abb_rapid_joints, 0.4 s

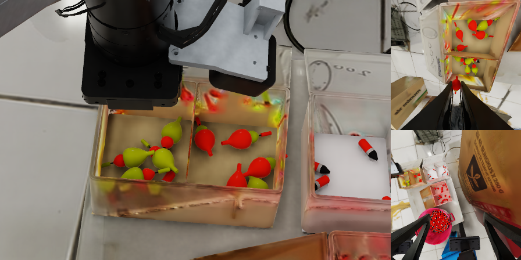R joints 15 78 98 -84 8 13, 279 -181 306, 45 -2 -89, -1 -100 1, 98. L joints -12 121 102 -58 -4 63, 455 145 98, 25 1 -97, -93 -26 -24, 16. Camera 0 -3 703, 57 13 -81, 30 -95 6
T_ROB_R: MoveAbsJ [15.0,78.3,98.0,-83.7,7.8,13.5], vmax, fine, tool0;
T_ROB_R: g_MoveTo 98.2;
T_ROB_L: MoveAbsJ [-11.9,120.5,102.2,-57.8,-3.6,63.1], vmax, fine, tool0;
T_ROB_L: g_MoveTo 15.8;

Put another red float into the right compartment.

T_ROB_L: MoveAbsJ [-18.0,130.7,117.2,-68.5,-5.7,47.6], vmax, fine, tool0;
T_ROB_L: g_MoveTo 11.4;
